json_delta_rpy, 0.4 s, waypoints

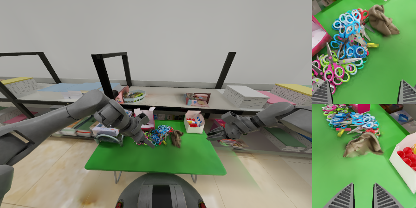R 421 -329 159, 29 50 -82, 86 -50 0, 33. L 392 87 159, 30 -31 -90, -72 -69 0, 119. Base. Camera 42 25 658, 84 0 -54, 0 -100 0

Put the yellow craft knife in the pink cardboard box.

{"right": {"position": {"x": -0.2, "y": 0.0, "z": -0.3}, "rotation": {"roll": 0.0, "pitch": 0.1, "yaw": 0.0}, "grip": 0.29}, "left": {"rotation": {"roll": 0.0, "pitch": 0.1, "yaw": 0.0}}, "base": {"forward": 9.7, "left": 2.1, "turn_left": 0.0}}
